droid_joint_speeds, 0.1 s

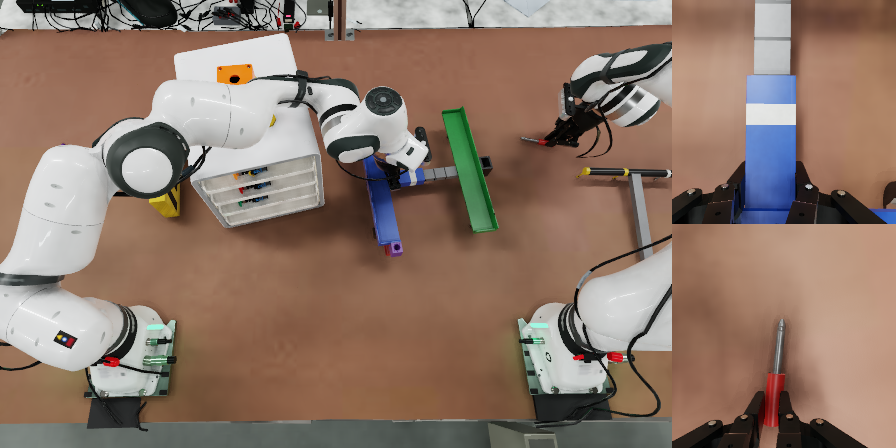R joints -8 26 -4 -124 28 145 -117, 544 -608 24, 3 25 -97, 99 -13 -1, 16. L joints -27 60 -45 -79 44 130 4, 401 -132 62, 1 -19 -98, -99 -13 1, 39. Camera -98 20 1039, 36 0 -93, -1 -100 -1

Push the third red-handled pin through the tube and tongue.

[-0.01, -0.01, 0.02, -0.02, -0.02, 0.02, 0.02, 1.00, 0.00, 0.00, 0.00, 0.00, 0.00, 0.00, 0.00, 1.00]
